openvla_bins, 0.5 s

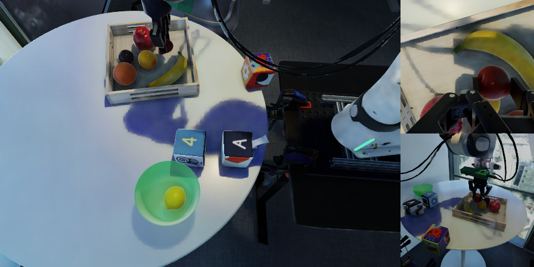R -107 -269 769, 2 48 87, -14 87 -48, 44. Camera 676, 1 -45 -89

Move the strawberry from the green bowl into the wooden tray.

127 137 164 129 126 129 54
